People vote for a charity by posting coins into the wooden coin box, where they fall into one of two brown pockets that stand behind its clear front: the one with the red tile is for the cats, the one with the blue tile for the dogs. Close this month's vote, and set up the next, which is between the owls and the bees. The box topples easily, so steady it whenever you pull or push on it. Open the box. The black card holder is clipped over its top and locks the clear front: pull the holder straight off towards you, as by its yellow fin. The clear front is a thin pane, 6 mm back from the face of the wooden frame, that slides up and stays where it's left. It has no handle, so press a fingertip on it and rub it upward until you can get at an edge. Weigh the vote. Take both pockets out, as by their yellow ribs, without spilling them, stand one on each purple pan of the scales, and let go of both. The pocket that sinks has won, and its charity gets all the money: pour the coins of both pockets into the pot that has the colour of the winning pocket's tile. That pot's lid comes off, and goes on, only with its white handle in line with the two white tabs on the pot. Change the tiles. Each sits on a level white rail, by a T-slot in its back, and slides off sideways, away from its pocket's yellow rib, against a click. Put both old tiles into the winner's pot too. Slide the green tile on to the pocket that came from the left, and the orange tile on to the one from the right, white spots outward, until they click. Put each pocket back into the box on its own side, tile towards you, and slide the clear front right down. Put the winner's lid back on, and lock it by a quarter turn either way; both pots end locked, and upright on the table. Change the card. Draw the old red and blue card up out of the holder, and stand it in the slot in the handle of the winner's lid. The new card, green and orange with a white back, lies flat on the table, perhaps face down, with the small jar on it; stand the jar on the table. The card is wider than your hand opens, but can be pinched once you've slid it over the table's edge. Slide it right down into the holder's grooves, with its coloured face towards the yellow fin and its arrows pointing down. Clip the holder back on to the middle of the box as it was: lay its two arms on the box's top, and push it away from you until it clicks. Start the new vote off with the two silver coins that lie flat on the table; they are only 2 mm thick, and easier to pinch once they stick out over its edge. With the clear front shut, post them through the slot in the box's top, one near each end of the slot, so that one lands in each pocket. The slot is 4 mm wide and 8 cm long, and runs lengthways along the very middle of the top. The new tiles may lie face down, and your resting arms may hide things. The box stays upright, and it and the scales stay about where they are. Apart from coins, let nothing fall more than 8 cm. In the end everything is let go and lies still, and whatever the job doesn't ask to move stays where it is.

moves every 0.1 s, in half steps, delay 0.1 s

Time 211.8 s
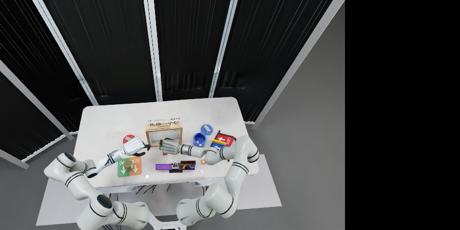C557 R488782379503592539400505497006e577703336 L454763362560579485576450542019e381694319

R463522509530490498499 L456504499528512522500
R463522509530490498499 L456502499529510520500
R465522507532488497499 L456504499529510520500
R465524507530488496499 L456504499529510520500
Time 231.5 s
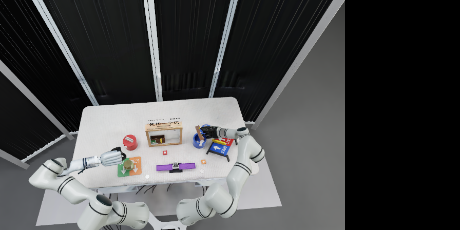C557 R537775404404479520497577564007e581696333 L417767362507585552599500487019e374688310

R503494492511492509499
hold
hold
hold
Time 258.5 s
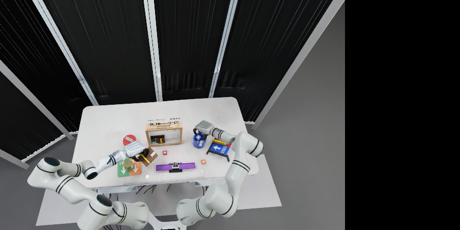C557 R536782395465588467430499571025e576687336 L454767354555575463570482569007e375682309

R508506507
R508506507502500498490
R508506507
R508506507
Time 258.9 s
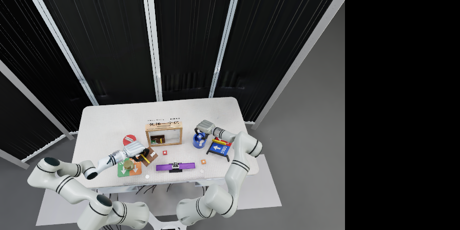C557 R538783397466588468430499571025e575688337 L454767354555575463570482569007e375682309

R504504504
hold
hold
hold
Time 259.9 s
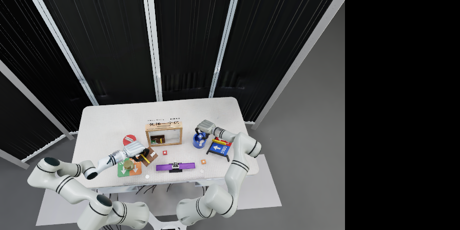C557 R539787398466588467430499571025e575691337 L454767354555575463570482569007e375682309

R498516500
R500514502
R500514500
R498512500
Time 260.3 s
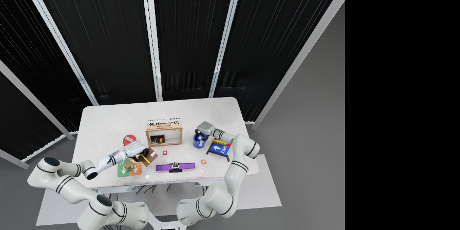C557 R539790397466588467430499571025e575694337 L454767354555575463570482569007e375682309

R498510502498500500490
R498504502
hold
R498500500500500498531
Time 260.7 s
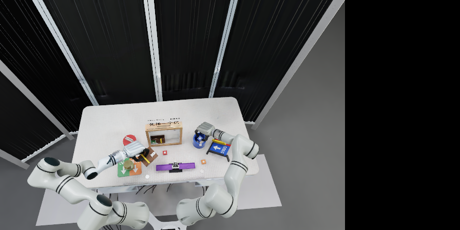C557 R538791398466588467430500571025e575695338 L454767354555575463570482569007e375682309

R500500500500500498531
R500496502502500500520
R500494504502500500506
R500496502
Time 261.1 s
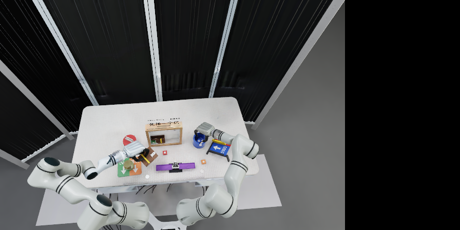C557 R538791397467588467430500571044e575695338 L454767354555575463570482569007e375682309

R500496502
R500496502
hold
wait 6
R500472494500502500491
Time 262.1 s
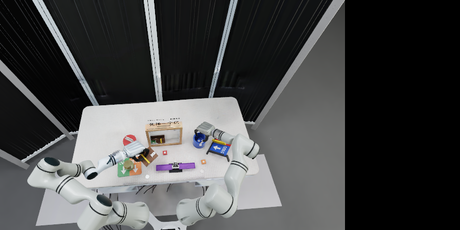C557 R538790398467588467430500571045e576693337 L454767354555575463570482569007e375682309

R503446486498504502491
R512448469498514506500
R520468447497522508500
R524484444495522508500
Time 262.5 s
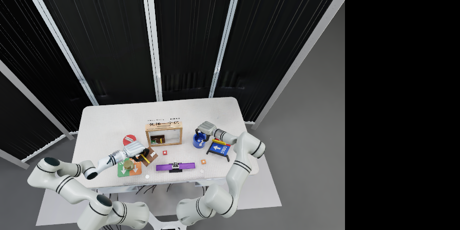C557 R540782390461587469436499576041e579685333 L454767354555575463570482569007e375682309

R520498447495526510500
R517514441493530511500
R511532439491534513500
R508542446493534511500
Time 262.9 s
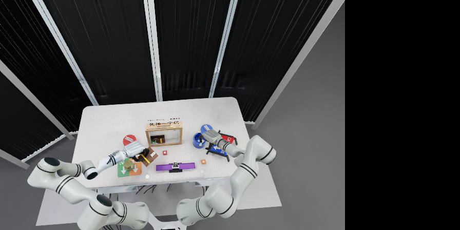C557 R543784379451583474451498587041e586684327 L454767354555575463570482569007e375682309

R503530466495522510500
R502528470495518510500
R502528468497520508500
R501534460495520508500
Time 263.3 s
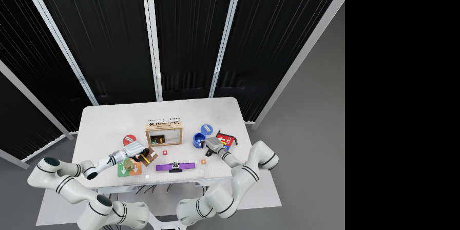C557 R543791371442579480465499594041e590691324 L454767354555575463570482569007e375682309

R502518480498514506500
R501514486498510504500
R501514486500510504500
R502518480498510504500
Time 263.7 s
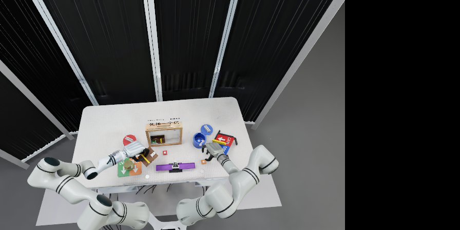C557 R543794367438577484473499596041e592697322 L454767354555575463570482569007e375682309

R501514484498510504500
R501510488498508504500
R501510488500508502500
R501510488500506502500
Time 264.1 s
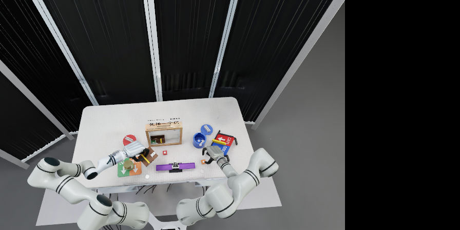C557 R544797364436576487479499598041e593701321 L454767354555575463570482569007e375682309

R501512488498506504500
R503508492
R502504496
hold
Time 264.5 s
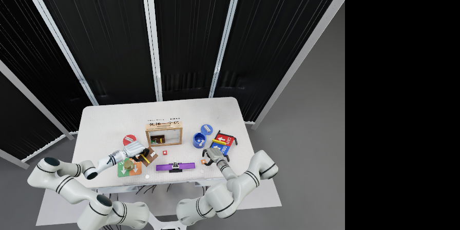C557 R544798363434574487481500598041e593703320 L454767354555575463570482569007e375682309

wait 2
R502514500
R502524500
R500526500500502500500
R498520498
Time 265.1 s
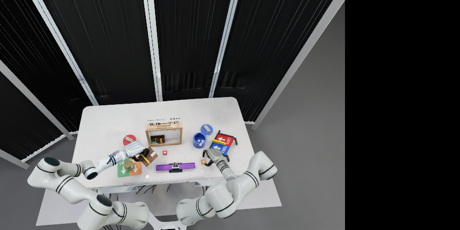C557 R544802363434574488482500598041e593706319 L454767354555575463570482569007e375682309

R500516500
R500512502
R500510500
R500512500
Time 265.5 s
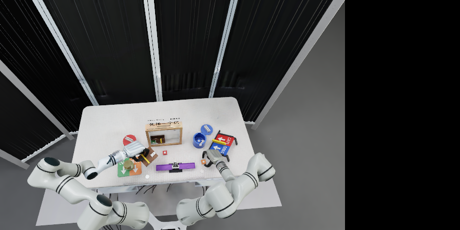C557 R544804363434575488482500598041e593709319 L454767354555575463570482569007e375682309

R500514500
R498510500
R498504500
R498502500500500500462
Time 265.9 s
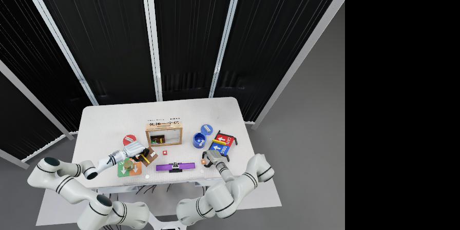C557 R544806363434575489483500598041e592711319 L454767354555575463570482569007e375682309

R498502500500500500462
R500500500500500500481
R502500500500500500481
R502500500500500500481
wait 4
R498476500
R496452500
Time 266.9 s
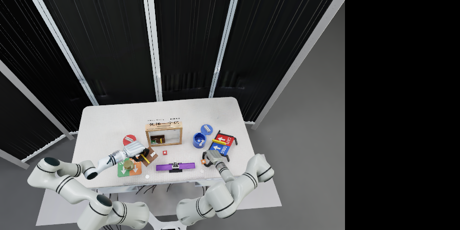C557 R544805362434574488483500598025e592709319 L454767354555575463570482569007e375682309

R463436505504490500490
R433432507506482500490
R413432507508478503490
R411436507508476501490
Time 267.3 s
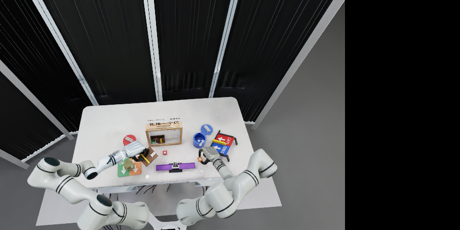C557 R533792363436575484472497596025e592701322 L454767354555575463570482569007e375682309

R419450508508478501490
R429460508508482503490
R435466507506484502490
R433466507506482500490
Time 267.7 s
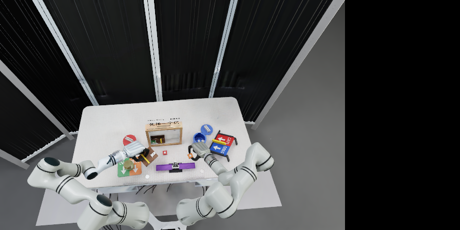C557 R518783365438575479459491591025e587696328 L454767354555575463570482569007e375682309

R433466509506482500490
R433466509506482500490
R431468509506482500490
R431468507506482502490
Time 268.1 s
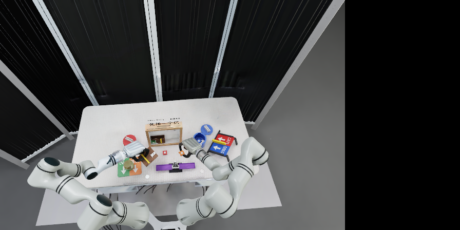C557 R505776367441576475448488585025e582693333 L454767354555575463570482569007e375682309

R429468506506482502490
R458482503502490500490
R458484505504488500490
R443480506504484500490
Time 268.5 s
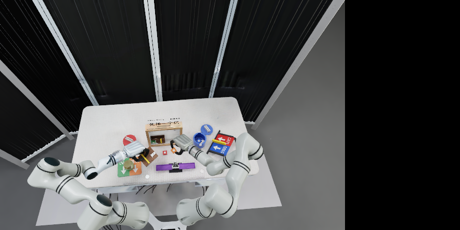C557 R495772368443577472441485579025e576690337 L454767354555575463570482569007e375682309

R429470508506482500490
R456484503504490500490
R462488501504490500490
R460488503502490500490
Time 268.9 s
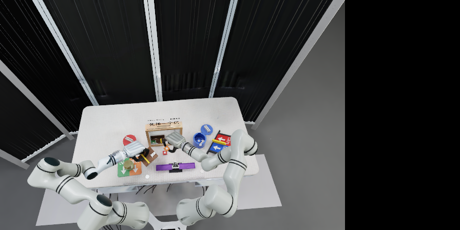C557 R485768369445578469434483573025e571688340 L454767354555575463570482569007e375682309

R456484503504490502490
R464488501502492500490
R472492500502492500490e475490508
R480492500502494500490
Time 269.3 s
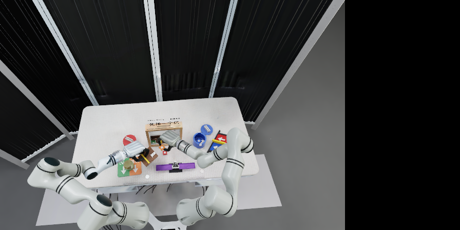C557 R477765370446578467430481569025e567687341 L454767354555575463570482569007e375682309

R486500497
R487504493
R485506491
R487504489
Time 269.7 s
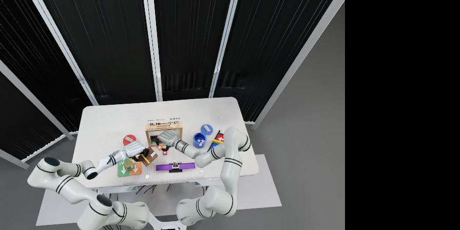C557 R475766369447578467429481568025e564687343 L454767354555575463570482569007e375682309

R487504487
R489504491
R492502493
R496500498
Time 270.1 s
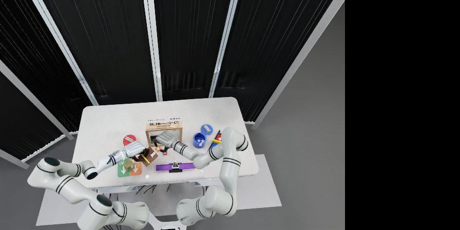C557 R473766368447578467429481568025e562688343 L454767354555575463570482569007e375682309

hold
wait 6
R498500494504500500490
R499500488508504503490
R497500484508506505490
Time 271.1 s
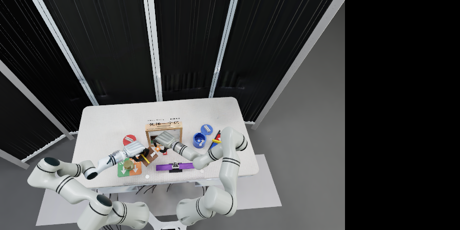C557 R472766367447579470429478567025e561690344 L454767354555575463570482569007e375682309

R499500488508506503490
R499500492
R496502494
R496502496
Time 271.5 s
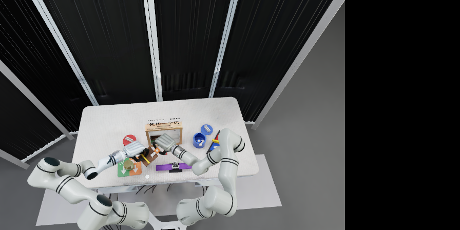C557 R472766365445580474431475568025e560694344 L454767354555575463570482569007e375682309

R496502494
R496502496
R498502500
R498504500
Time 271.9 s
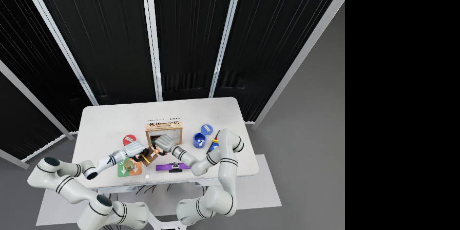C557 R471766364445580474431475568025e560695345 L454767354555575463570482569007e375682309

R498506500
R498504498
hold
R498500496
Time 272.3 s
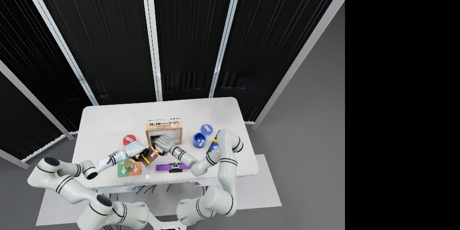C557 R471767364445579474431474568025e559696345 L454768354555575463570482569007e375682309

R496500494
R496500496
R498500496
hold
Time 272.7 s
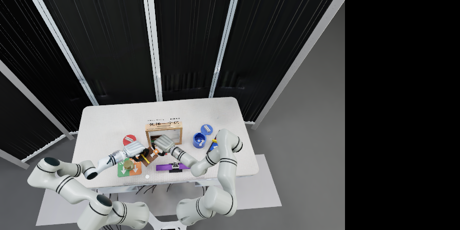C557 R470767364445580474431475568025e558696345 L454767354555575463570482569007e375682309

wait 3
R491502491
R485502485
R487502487
R489502489
R489502489
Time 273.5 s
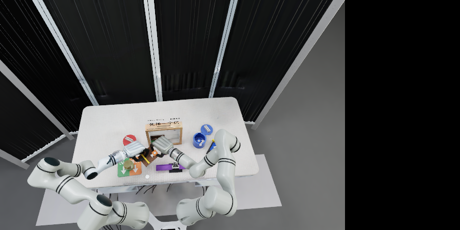C557 R468767361445580475431475568025e556698346 L454767354555575463570482569007e375682309

R493500491
R492500493
R491502491
R492502493
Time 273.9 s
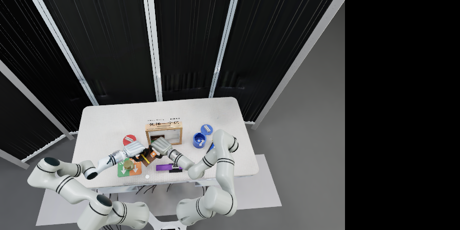C557 R466767360445580475432475568025e555699346 L454767354555575463570482569007e375682309

R494500494
R498496496
R500494498
R500494498
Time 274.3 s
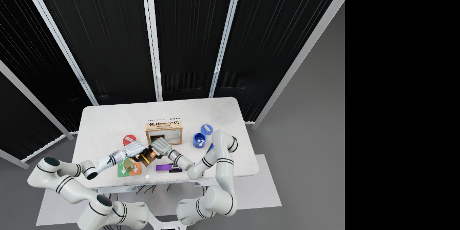C557 R467767360445580475432475569025e554699346 L454767354556575463570482569007e375682309

R498498496
R498498496
R498498496
R498498496
R498498496
R498498496
R496498498
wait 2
R498498498498500502521
R498498498498500502521
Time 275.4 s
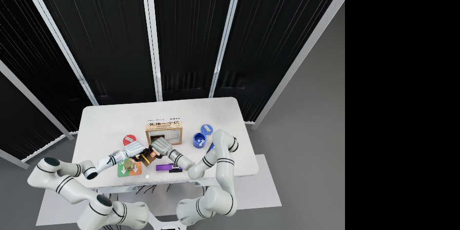C557 R467767360445580474432475569025e555698346 L454767354556575463570482569007e375682309

R498500498500500500516
R502502506502502500505
R502502506
R505502508
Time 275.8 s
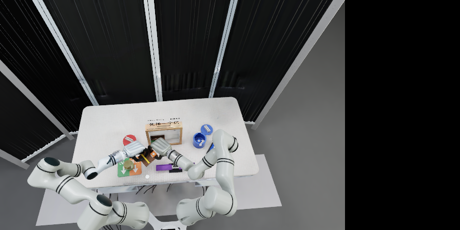C557 R466767359444579473431475568035e555698346 L454767354555575463570482569007e375682309

R505502508
R515490513
R527480520
R532476527
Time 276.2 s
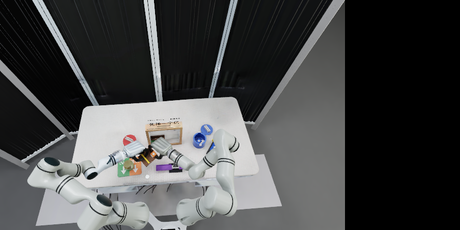C557 R468764360444578473431474568035e557696345 L454767354555575463570482569007e375682309

R534478525
R523488518
R511498511
R506502506
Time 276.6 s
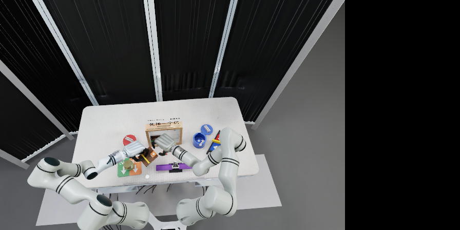C557 R471761362444579474431474568035e561691344 L454767354555575463570482569007e375682309

R506502506
R504502506
R506502506
R506502506
R504502506
R506502506
R506502506
R504502506
R506502506
R506502506
R504502506
R506502506
R505502508
R505502508
R505502508
R505502508
R505502508
R504502506
R502500504
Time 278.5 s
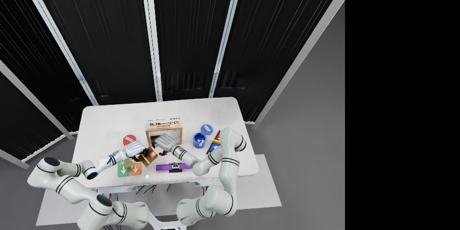C557 R472761363444579474432474568035e561691344 L454767354555575463570482569007e375682309

hold
hold
hold
R522502504513492493500 L513508509511504507498
R542504505523484488500 L525516520525510514498
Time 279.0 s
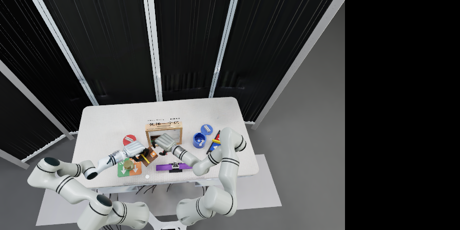C557 R473761363446581476430473566035e563690343 L454768355552578466572481567007e375683310

R554506508527482486500 L536518521527512512498
R552506508529480486500 L534518523527512512498
R552506506529480486500 L534518523525510512498
R552508506527480486500 L534518525527510514498
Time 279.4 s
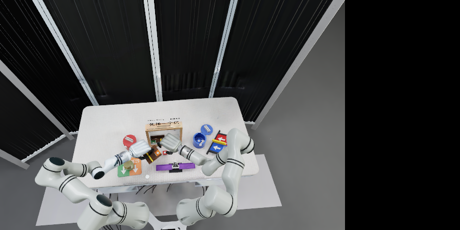C557 R483762365457589487419468549035e569687340 L460772360540589481580476556007e376691313

R552508506527480486500 L534520523527512514498
R552508506527480486500 L534520523527512512498
R552506506527482486500 L534518525527512512498
R552504506529482486500 L536518525527512514498
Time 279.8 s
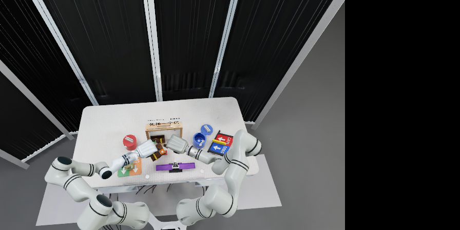C557 R494764366467595499410469531035e575685337 L466776365529596497587475543007e380699317

R552504506529480486500 L534518525527512514498
R552506506529480486500 L534520523527512512498
R552506506529480486500 L534518523529512514498
R550506504527480488500 L534520521529512514498
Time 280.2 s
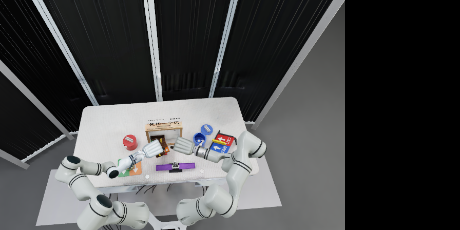C557 R504764367476596516404474511035e578684334 L473780371518597517593478529007e385706321

R550504506527482488500 L534520523527512514498
R552506504527482486500 L534520523527512514498
R552506504529480486500 L534520523529514514498
R550506504529480486500 L534520523529514514498
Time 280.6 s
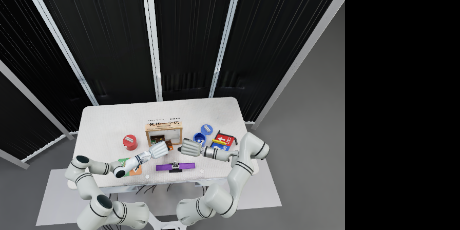C557 R515765369481593533402483493035e580684332 L479784376509593536597484517007e391713324

R546504504525482488500 L532518521527512514498
R538504503519484491500 L527516516523510512498
R530504502517488493500 L521514512517508509498
R516504499508494495500 L513508507510504505498
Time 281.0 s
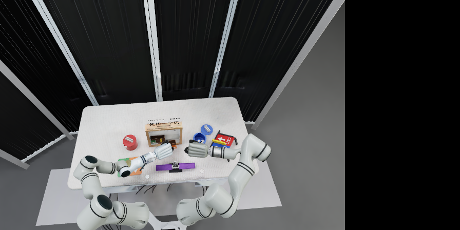C557 R523766370484587546402492480035e582685331 L484787380504586551599491508007e397718326

R514504497506494496500 L512504505508504503498
R516502501508494497500 L511506507510504505498
R516504499508494497500 L511506507510504505498
R514504499508494497500 L511506507508504505498
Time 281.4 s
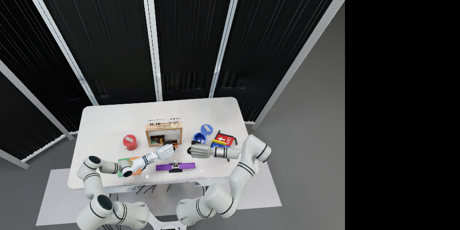C557 R526766370484585550403496476035e583686331 L486788381503583556600493505007e400720326

R514504499506494494500 L510506507510504505498
R514502499506494494500 L510506507510506505498
R512500501506496496500 L510506505506504504498
R506500500 L506502502
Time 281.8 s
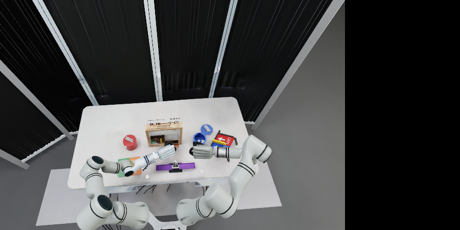C557 R528767370485583553404500472035e583687331 L487790383502579561600496502007e402721327

hold
hold
hold
L501508512506498500498
L500518522512496499498
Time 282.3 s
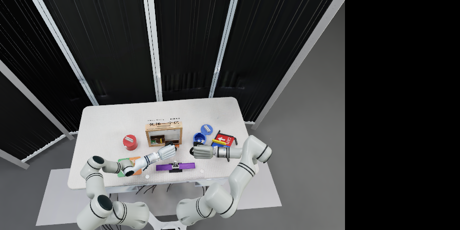C557 R528767370485583553404500472035e583687331 L488790384501579562600497502007e403722327

L501514514508498499498
L501508508
L503502514
L507502515
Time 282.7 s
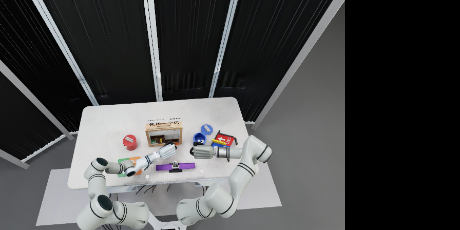C557 R528767370485583553404500472035e583687331 L488792387501576565600496503007e406725326

L509502511
L508500505
hold
L502498506
